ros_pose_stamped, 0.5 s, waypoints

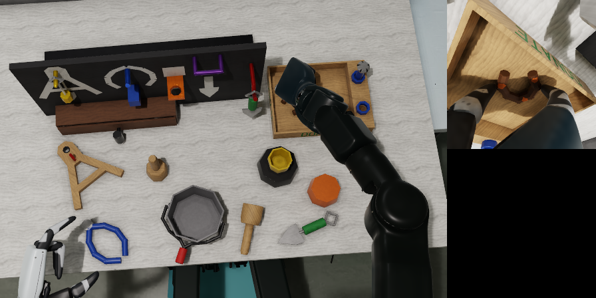R 634 -160 31, 17 -19 -97, 77 63 2, 58, tips -5 53 202, 1 123 199, -12 80 139, -35 88 135, -57 99 133. L 322 268 164, 35 -94 -2, 91 33 23, 96, tips -19 50 164, -10 191 168, 5 111 123, 28 117 119, 51 127 115. Camera 150 28 1231, 30 -2 -95, -6 -100 0
right_pose: {position: {x: 0.6335, y: -0.1603, z: 0.0311}, orientation: {x: 0.425, y: 0.896, z: -0.048, w: 0.120}}
right_gripper: {position: 0.0579}
right_thumb: {thumb_x: -0.0045, thumb_y: 0.0528, thumb_z: 0.2018}
right_index: {index_x: 0.0013, index_y: 0.1231, index_z: 0.1994}
right_middle: {middle_x: -0.0120, middle_y: 0.0803, middle_z: 0.1387}
right_ring: {ring_x: -0.0349, ring_y: 0.0884, ring_z: 0.1346}
right_little: {little_x: -0.0572, little_y: 0.0993, little_z: 0.1335}
left_pose: {position: {x: 0.3221, y: 0.2676, z: 0.1636}, orientation: {x: 0.473, y: 0.532, z: -0.331, w: 0.619}}
left_gripper: {position: 0.0960}
left_thumb: {thumb_x: -0.0195, thumb_y: 0.0496, thumb_z: 0.1637}
left_index: {index_x: -0.0101, index_y: 0.1907, index_z: 0.1683}
left_middle: {middle_x: 0.0049, middle_y: 0.1109, middle_z: 0.1232}
left_ring: {ring_x: 0.0280, ring_y: 0.1169, ring_z: 0.1185}
left_little: {little_x: 0.0512, little_y: 0.1271, little_z: 0.1149}

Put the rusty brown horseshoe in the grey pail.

right_pose: {position: {x: 0.6317, y: -0.1629, z: 0.0281}, orientation: {x: 0.426, y: 0.895, z: -0.059, w: 0.120}}
right_gripper: {position: 0.0134}
